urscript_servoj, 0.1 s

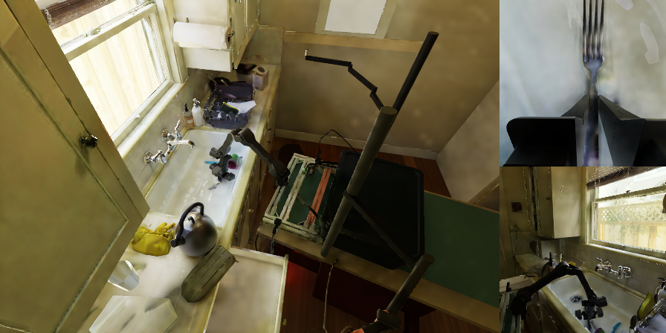R joints -9 149 84 -24 -20 -85, 413 -9 16, 7 33 -94, 97 -25 -1, 9. Camera -196 826 1250, 29 -61 -73, -90 -43 0
servoj([-0.1618, 2.6010, 1.4685, -0.4205, -0.3492, -1.4777])
rq_move(228)

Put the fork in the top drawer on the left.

servoj([-0.1574, 2.6001, 1.4682, -0.4193, -0.3496, -1.4732])
rq_move(255)
